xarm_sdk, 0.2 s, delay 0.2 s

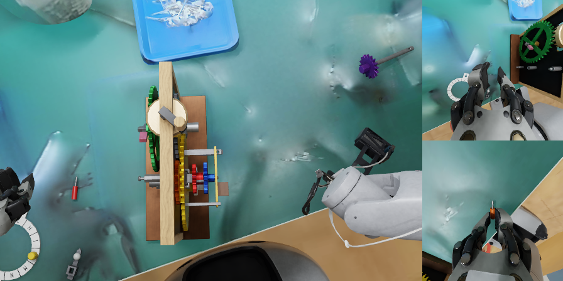R 221 -281 12, 15 -22 -97, -82 -57 0, 9. L 383 283 231, 55 -35 -76, -26 -93 25, 15. Camera 233 5 946, 17 -5 -98, -30 -96 0
right.set_servo_cartesian([221.1, -281.0, 12.2, 179.9, -15.1, -55.5])
right.set_gripper_position(65)
left.set_servo_cartesian([382.7, 283.1, 230.9, 161.7, -37.2, -4.2])
left.set_gripper_position(107)

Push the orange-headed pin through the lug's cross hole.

right.set_servo_cartesian([229.9, -264.0, 64.7, 183.6, -8.7, -60.4])
right.set_gripper_position(0)
left.set_servo_cartesian([382.8, 283.2, 231.0, 161.7, -37.3, -4.2])
left.set_gripper_position(109)
